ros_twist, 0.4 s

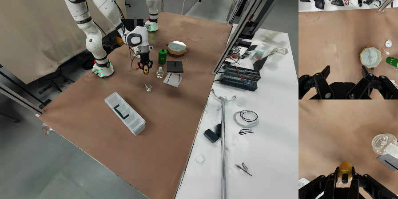R 423 -432 122, 22 -27 -94, 77 64 0, 38. L 587 395 444, 3 -5 -100, -7 -100 5, 88. Camera 852 -1125 857, -29 49 -82, 88 48 -2

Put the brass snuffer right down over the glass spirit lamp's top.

right_twist: {linear: {x: 0.128, y: 0.197, z: 0.083}, angular: {x: 0.00, y: 0.01, z: 1.03}}
right_gripper: {position: 0.000}
left_twist: {linear: {x: 0.000, y: 0.000, z: 0.000}, angular: {x: 0.00, y: 0.00, z: 0.00}}
left_gripper: {position: 0.088}
